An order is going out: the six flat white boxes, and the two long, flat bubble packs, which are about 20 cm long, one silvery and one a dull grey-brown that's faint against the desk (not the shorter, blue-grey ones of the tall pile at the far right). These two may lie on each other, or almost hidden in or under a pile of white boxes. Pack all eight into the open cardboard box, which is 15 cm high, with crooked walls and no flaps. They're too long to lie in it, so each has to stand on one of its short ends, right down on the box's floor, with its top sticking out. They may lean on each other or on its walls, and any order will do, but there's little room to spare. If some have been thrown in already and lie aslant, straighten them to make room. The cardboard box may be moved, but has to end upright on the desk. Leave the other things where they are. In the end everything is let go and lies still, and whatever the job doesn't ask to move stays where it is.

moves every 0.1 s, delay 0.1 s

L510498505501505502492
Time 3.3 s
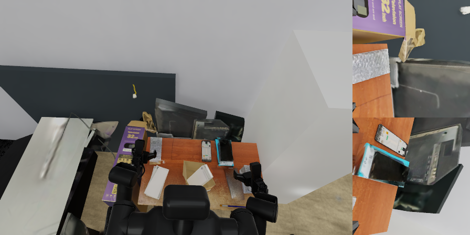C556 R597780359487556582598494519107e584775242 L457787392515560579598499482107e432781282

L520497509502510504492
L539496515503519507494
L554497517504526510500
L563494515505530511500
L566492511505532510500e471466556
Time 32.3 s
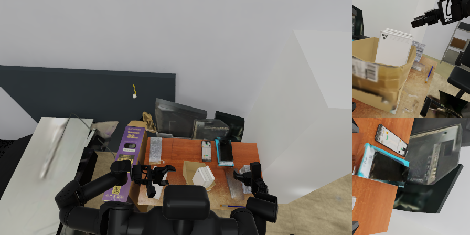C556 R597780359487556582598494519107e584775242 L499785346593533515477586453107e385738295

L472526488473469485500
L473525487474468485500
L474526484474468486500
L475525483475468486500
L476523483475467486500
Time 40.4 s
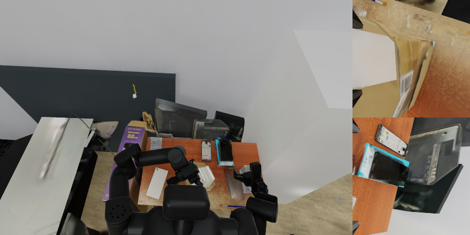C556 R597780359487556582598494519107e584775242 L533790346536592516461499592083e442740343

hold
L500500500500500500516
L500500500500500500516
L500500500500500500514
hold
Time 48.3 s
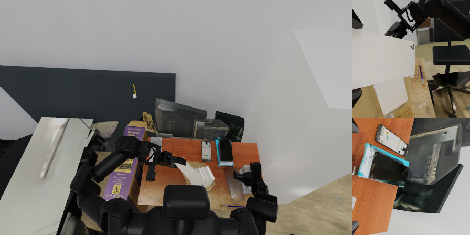C556 R597780359487556582598494519107e584775242 L514750349581557486449581529083e405739323

L526475497533523519490
L525478496533523520490
L525481496533523520490
L522490496531521519490
L519497496529518518490
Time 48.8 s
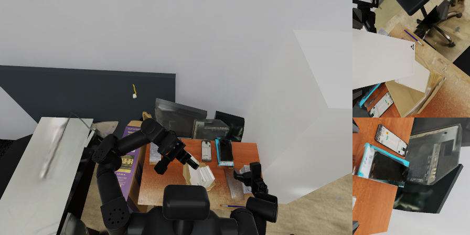C556 R597780359487556582598494519107e584775242 L525741348549587502451525583083e429719345

L513501497521513513490
L509501497513509508490
L504502500506504504490
L502501500
hold
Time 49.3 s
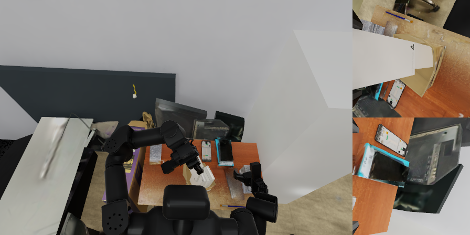C556 R597780359487556582598494519107e584775242 L529741348538591515461500592083e441709350

hold
hold
L501511500502499499490
L501521500503498498490
L498537497
L497548496500500499490
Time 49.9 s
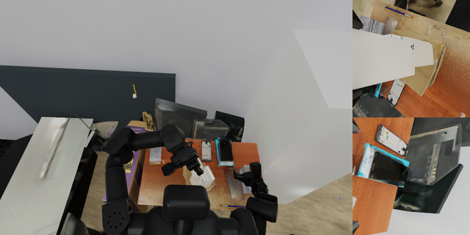C556 R597780359487556582598494519107e584775242 L529749349539590520460497591083e440717348

L496555493
L495556492498501498490
L496554492
L496553492e490536484
L500542493498500501490e497521491
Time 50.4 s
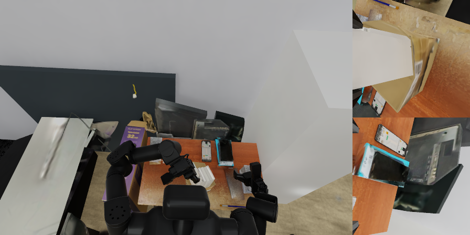C556 R597780359487556582598494519107e584775242 L528777347541589520460498592083e437737343

L502532494498500504490
L505524496498500503490
L505520496498500503490
L503512497
L503505498
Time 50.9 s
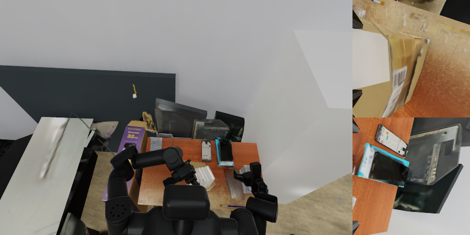C556 R597780359487556582598494519107e584775242 L529789345536592518460498592083e438742341

L501501499e500492504
Le499492504
hold
hold
hold
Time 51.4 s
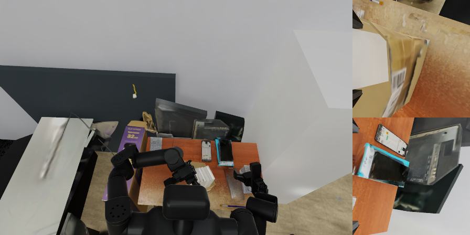C556 R597780359487556582598494519107e584775242 L529789345536592518460498592083e438741342

hold
hold
hold
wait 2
L500500500499500501516
L500500500499500501516
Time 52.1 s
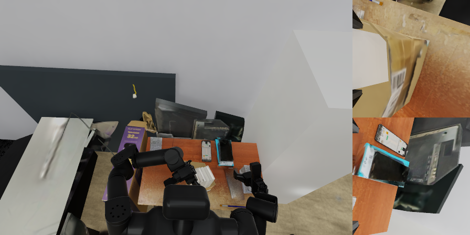C556 R597780359487556582598494519107e584775242 L529789345536592517460498592084e438741342

L501500500500500500514
hold
hold
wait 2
L497489499
L493478497
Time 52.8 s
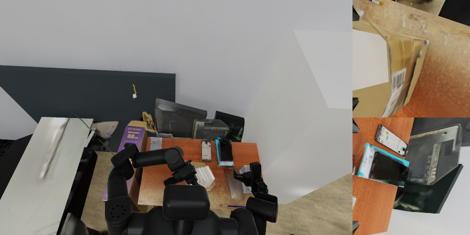C556 R597780359487556582598494519107e584775242 L529788344535592516460499592099e436740341

L488471503494493495500
L484468507488485490500
L480480516481476484500
L479494519476471480500
L475501521474468480508
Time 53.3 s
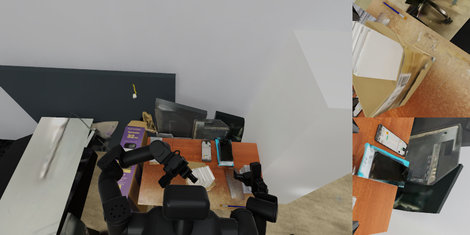C556 R597780359487556582598494519107e584775242 L521776349553585506438533571099e420740334

L476499519474469479508
L476503519474470478506
L475508520474469478500
L475514521475469479500
L476517520476470479500
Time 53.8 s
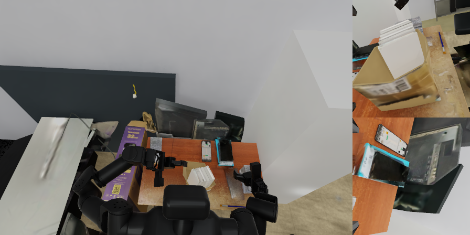C556 R597780359487556582598494519107e584775242 L510776360581558512442581506107e399748311

L477520518476469478500
L477522517477469477500
L476524515477469477500
L476525514478468478500
L476525512479468478500
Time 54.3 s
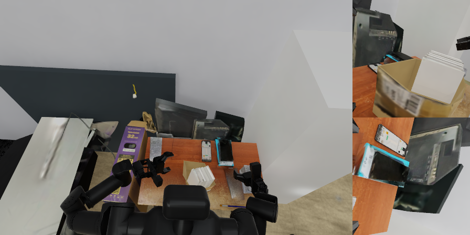C556 R597780359487556582598494519107e584775242 L498785371584528546497587451107e392752290

L476525509479468478500
L475525508480467478500
L476523507481467478500
L475523506480466478500e517521470
L474521506481466478500e523523469
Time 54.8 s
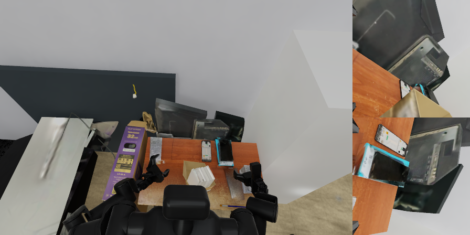C556 R597780359487556582598494519107e584775242 L484797377552521583565554446107e398761274

L474521505482466478500
L472523505481465478500
L474525508483468479500
L475524511485470481500
L481521509489478487500
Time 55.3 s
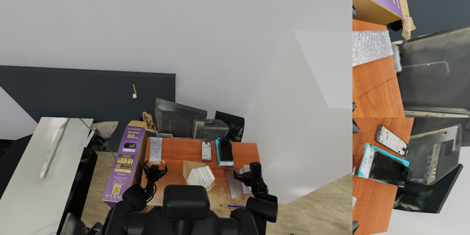C556 R597780359487556582598494519107e584775242 L470810380508537592599508489107e414773261

L489514506493486491500
L494507504497493496500
L497500502
L498499501
L499499501
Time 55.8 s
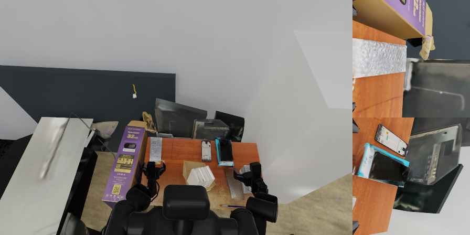C556 R597780359487556582598494519107e584773239 L467813382500542591600500501107e423777260

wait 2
R496508497500498496500
R492516495501497493500
R483532484501495490500
R478541476502494488500e491469444
R477548461503494493500e489456436
R480547451505494497500
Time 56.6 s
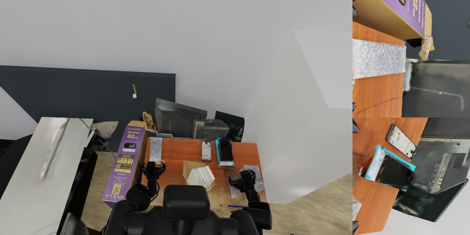C556 R589792352490550586593474526107e580764222 L467813382499542591600500501107e423777260

R493542440503499505500
R501533436502503512500e489454462
R518527448501510515500e499466476
R527529459498513517500
R521523481499512512500
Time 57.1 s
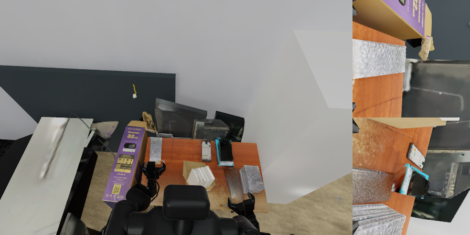C556 R593807326488542590599494516107e575747204 L467813382499542591600500501107e423777260

R513520495499509507500e509502502
R505509502500504504500e515500502
R499504500
R498501499
R499501499
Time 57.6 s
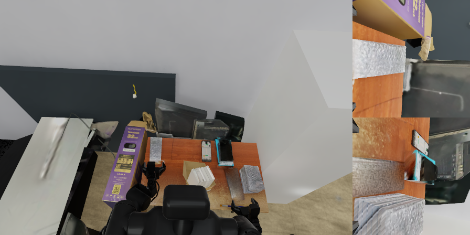C556 R597812325493542590600500508107e577747205 L467813382499542591600500501107e423777260

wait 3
R500510506500500500489
R500519513500499500489
R500522519501499500491e525515516
R501522519e529513517
R499520512500498500500
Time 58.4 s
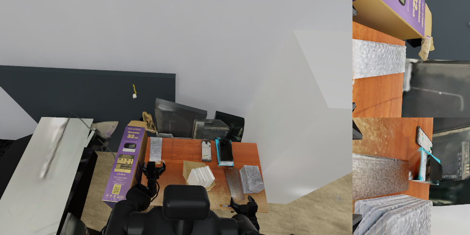C556 R597821331492543590600500509096e581752209 L467813382499542591600500501107e423777260

R499515509
R500507505500499500460
R499501503500499500460e507500502
R500499501501500499460e506498501
R500499500501500499460
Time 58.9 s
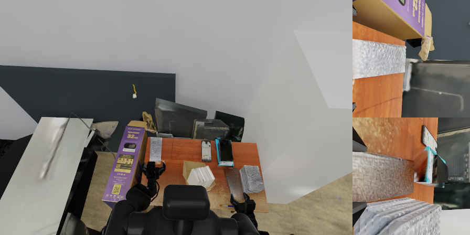C556 R596825333491542590599500510070e585754213 L467813382499542591600500501107e423777260

R500500500500500500460
R501500501500500500460
R501500500
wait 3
R499487501500499499490
R498475502500498498490
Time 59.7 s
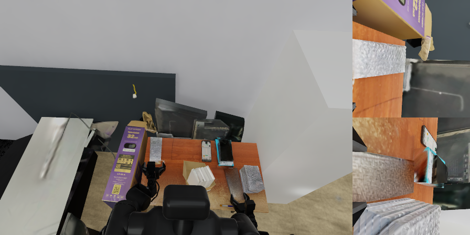C556 R596823333490543590599500511070e589752213 L467813382499542591600500501107e423777260

R498455512504489491490
R498443520506480485490
R495434529507474479490
R493434531506471476490
R489434534506469475490
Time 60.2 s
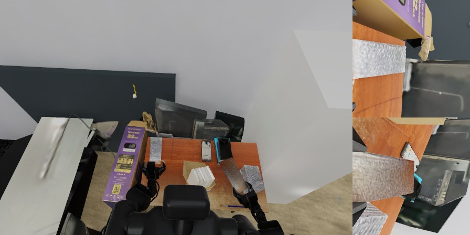C556 R593796343469540586585471544070e604743217 L467813382499542591600500501107e423777260

R486436535506468473490
R481436535506468472490
R479436535507468471490
R471438533506467469490
R465440531505466467490
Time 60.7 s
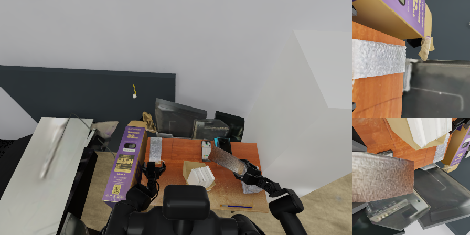C556 R582765359447556564522437574070e628728241 L467813382499542591600500501107e423777260

R459444526505466466490e534452577
R456449522505467466490e522438580
R451453518505468465490
R447457515504469464490
R443464508503469463490
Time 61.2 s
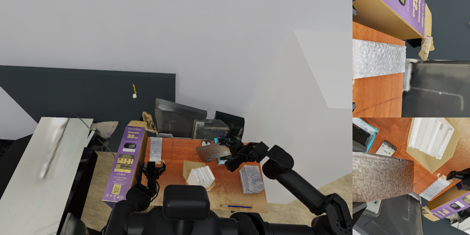C556 R558741369461583539440445557070e633697280 L467813382499542591600500501107e423777260

R441469504503470462490
R444483497502473464490e438425559
R447495493502475466490e430438549
R463504492501482475490
R474506494501488484490
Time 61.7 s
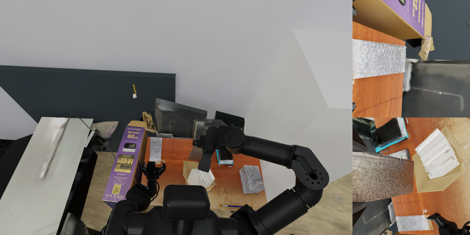C556 R532734366499594534402493517070e610664308 L467813382499542591600500501107e423777260

R489504498501495492490
R496501499
hold
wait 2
R502511499
R503522497499499500490
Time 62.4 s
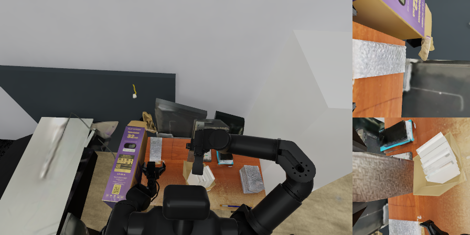C556 R529736365504593536401500513070e601661314 L467813382499542591600500501107e423777260

R503540495499499500490
R502551497
R504558495
R505559496
R506558497
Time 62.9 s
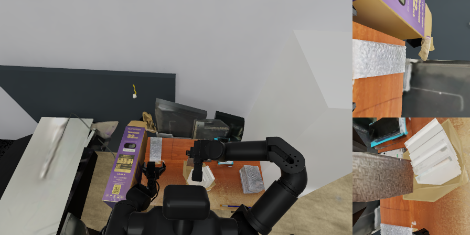C556 R530760365503593537401499512070e600667320 L467813382499542591600500501107e423777260

R505557496
R504546496497501500490
R503536495497500500490
R502526499
R503523499498500500490
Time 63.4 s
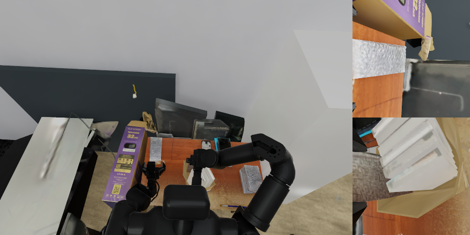C556 R531780365503594535401499512070e596676328 L467813382499542591600500501107e423777260

R502513502
R502506505498501500490
R500502504
hold
hold
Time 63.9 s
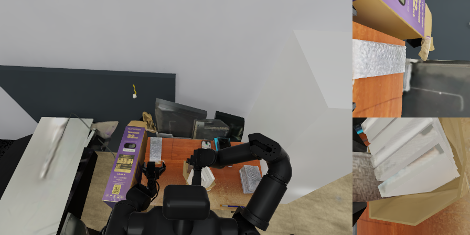C556 R532784366504594533401499513070e595679329 L467813382499542591600500501107e423777260

hold
hold
R500501499500500500516
R500500499500500500516
R500500499500500500513
hold
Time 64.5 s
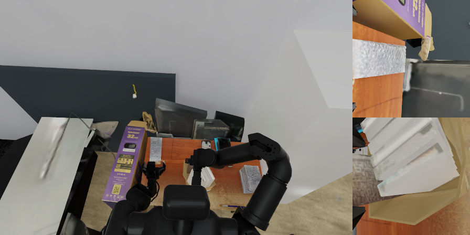C556 R532784366503594533401499513084e595678329 L467813382499542591600500501107e423777260

hold
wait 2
R500490497
R499479495500499499500
R506471497499507506500
R513469498498516514500
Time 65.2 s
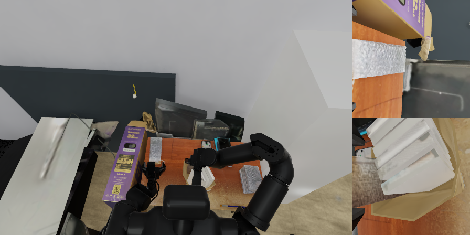C556 R532777364502595531401497516084e601678324 L467813382499542591600500501107e423777260

R524481502498526521500
R530493505497532526500
R535503503496534528522
R536506502496535527522
R536508499496535527515
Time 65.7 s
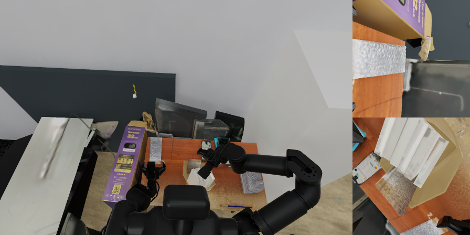C556 R547773367475592531436460566102e625689304 L467813382499542591600500501107e423777260

R536508498498535527500
R537509496498536526500
R537509495498536526500
R537508493498536526500
R539508492499536525500
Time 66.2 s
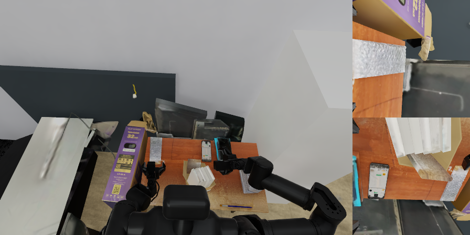C556 R566775367460576551513450585106e637707276 L467813382499542591600500501107e423777260

R536508491499533522500
R533508490499531521500
R523505493500523515500
R515503494500515509500
R507501497500506504500
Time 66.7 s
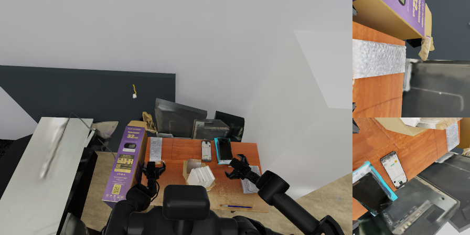C556 R580778364467565569565463567106e637718255 L467813382499542591600500501107e423777260

R502501499
hold
hold
hold
L500508507502500500489
L500516513503500500489
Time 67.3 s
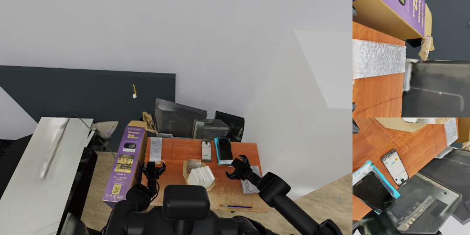C556 R581778364467564569566464566106e636719253 L467814383499540591600500501104e424777261

L501522514504500500492
L501521514505500500500
L501520509
L501515506502500500500
L501507503502500500460
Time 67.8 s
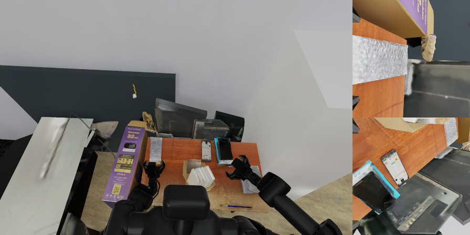C556 R581778364466564569566464566106e636719253 L467823389499534594600500501096e428779264

L501504500500500500460
L500500501500501500460
L500500500500501500460
L499500500500500500460
L500500500500500500460
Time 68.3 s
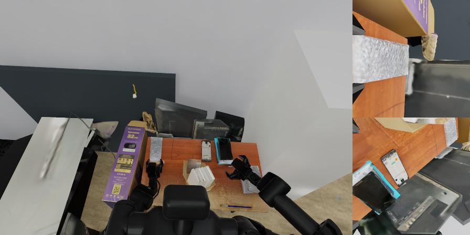C556 R581778364466564569566464566106e636719253 L467824389500534594600500501069e427779264

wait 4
L500490494
L499481489
L492465481503511505490
L484453476505522511490
L480444473506530517490
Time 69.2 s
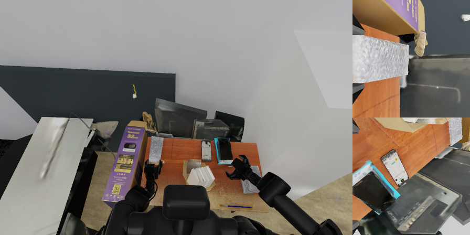C556 R581778364466564569566464566106e636719253 L464811382512531594599507485069e414769262

L483440472507535521490
L490438477507537524490
L497438482507536525490
L509441488508536526490e466428524
L519447491508536527490e484456518
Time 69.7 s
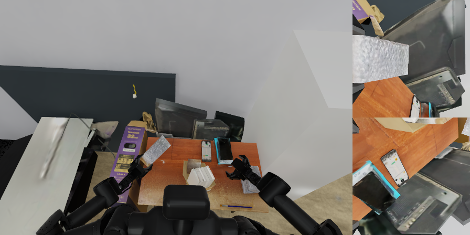C556 R581778364466564569566464566106e636719253 L463780371557538573556547432069e381733269

L520447496510534527490
L522445499511533528490
L527446499511533529490
L531446500512533528490
L537448500513533529490
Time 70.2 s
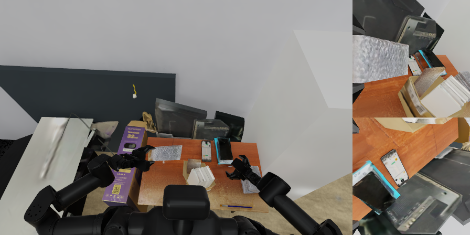C556 R581778364466564569566464566106e636719253 L476755368566565538477566429069e380710288

L540450500513532529490
L547453499512532530490
L551455499512531530490
L556458497512529529490
L559461497512528528490e587436532
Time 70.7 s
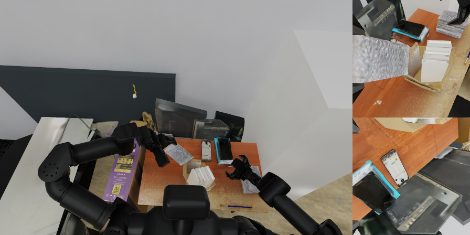C556 R581778364466565569566464566106e636719253 L500733367538590520414543472069e402675318

L559475495512526526490e589451524
L557487494512523525490
L542498494508517518490
L529503496505511510490
L512504500503504505490
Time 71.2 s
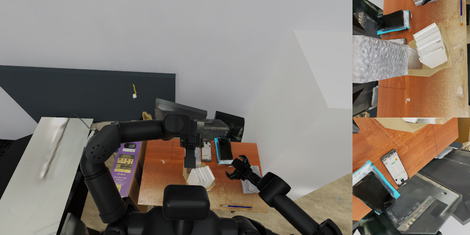C556 R581778364466565569566464566106e636719253 L524727364510596526401507511069e437657329

L504501499
hold
hold
hold
L501512500500499499490
L503524498500498498490
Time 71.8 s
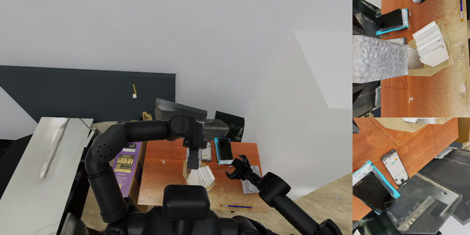C556 R581778364466565569566464566106e636719253 L526728364510596527401507511069e441658330

L500543497
L499555497
L499562495
L500562494500501501490e511526521
L501561494e511531522
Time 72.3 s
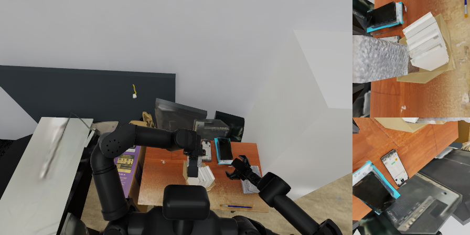C556 R581778364466565569566464566106e636719253 L527754364511595529401508511069e445664336

L503562492
L502551494
L501540496
L501529499498500500490e502529513
L501524500e497530513
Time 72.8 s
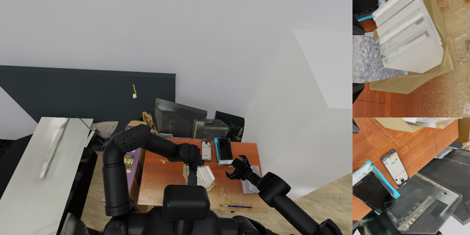C556 R581778364466565569566464566106e636719253 L528777362510596528401507512069e450676343

L502514501
L501506501498499500490
Le496509503
Le496508503
hold
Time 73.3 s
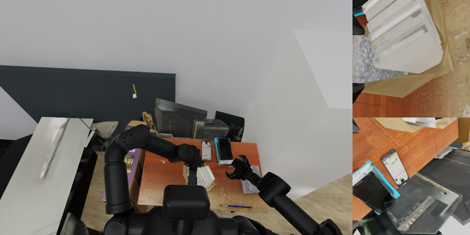C556 R581778364466565569566464566106e636719253 L528781362510596526401508510069e449683346

hold
hold
hold
L500500500500500500516
L500500500500500500516
L500500500500500500514
